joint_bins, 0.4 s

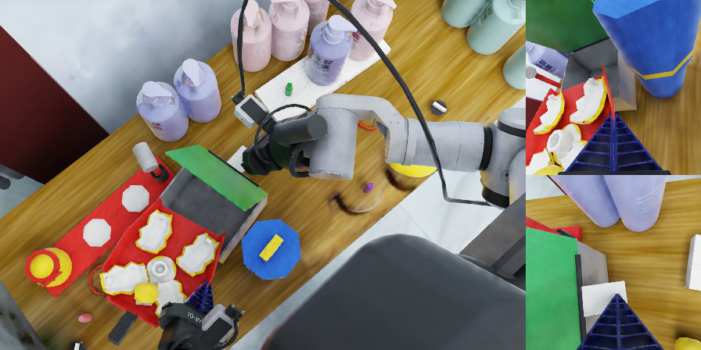R joints -17 -40 35 -104 -31 55 -49, 381 -156 110, 48 27 -84, 9 -96 -26, 0. L joints 9 51 -41 -122 29 20 132, 244 68 161, 46 -67 -58, -87 -21 -44, 3. Camera 173 -1 1135, 15 -14 -98, -68 -73 0

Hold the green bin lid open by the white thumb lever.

128 128 128 128 128 128 128 0 124 111 136 107 110 188 120 0
